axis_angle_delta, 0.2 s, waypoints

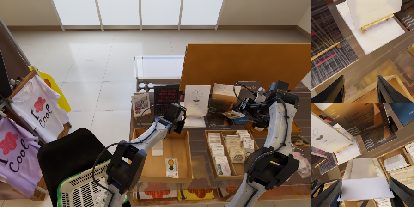R 435 -394 258, 51 21 -83, -39 -81 -44, 59. L 475 -102 125, 56 -40 -73, -55 -83 3, 44. Camera -51 53 876, 67 -4 -74, -4 -100 2

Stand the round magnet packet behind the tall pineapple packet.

right position: 0.5 -2.3 -3.3; rotation: -0.72 0.22 0.65 25.6; gripper: 5.3
left position: -6.0 8.4 1.5; rotation: 0.18 0.56 0.81 29.1; gripper: 8.4
